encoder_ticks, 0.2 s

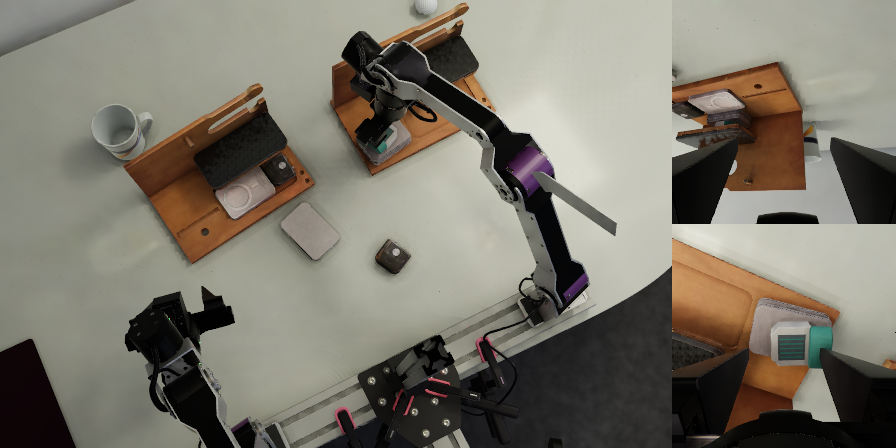R joints 17 127 106 -67 0 -7, 414 -171 88, 1 0 -100, -41 91 -1, 67. L joints 8 51 35 -31 14 14, 266 287 173, 70 -13 -71, 19 98 0, 74. Camera -22 148 1407, 23 -11 -97, -44 -90 0
2236,3491,3252,1281,2051,1970,67,2138,2629,2443,1696,2203,2208,74

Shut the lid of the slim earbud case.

2245,3493,3226,1308,2052,1981,68,2138,2629,2443,1696,2203,2208,75
